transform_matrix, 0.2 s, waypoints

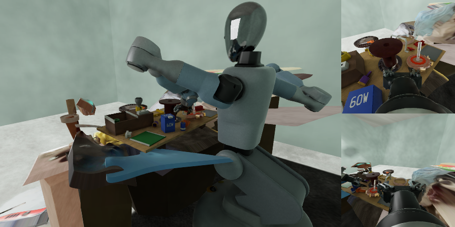R 301 -464 876, 90 34 -26, 35 -94 0, 104. L 408 -43 682, 58 -49 -66, -66 -75 -3, 73. Camera -327 901 1052, 63 -72 -29, -75 -66 -1
right matrix: 0.241 0.351 0.905 0.301 0.089 -0.936 0.339 -0.464 0.966 -0.001 -0.257 0.876; gripper: 0.104
left matrix: 0.473 -0.665 0.578 0.408 -0.454 -0.746 -0.487 -0.043 0.755 -0.032 -0.655 0.682; gripper: 0.073

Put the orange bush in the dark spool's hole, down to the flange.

left matrix: 0.426 -0.826 0.370 0.380 -0.626 -0.564 -0.539 -0.027 0.654 -0.002 -0.757 0.712; gripper: 0.072
